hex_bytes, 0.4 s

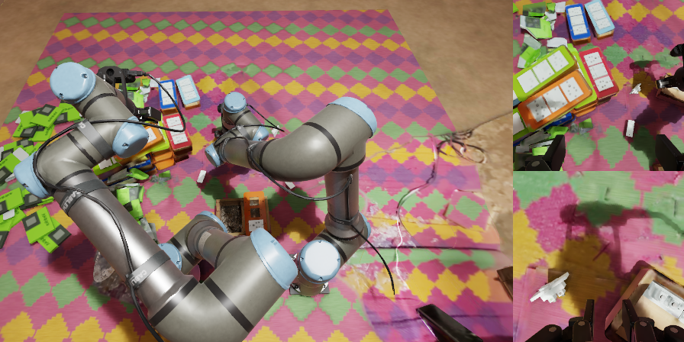R -113 989 725, -13 97 22, 97 9 22, 30. L -338 638 539, 2 88 47, 100 -3 1, 87. Camera 1059, 0 87 50, 100 0 0

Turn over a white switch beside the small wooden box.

7EA59388695EA40285A5980080080080080080000B
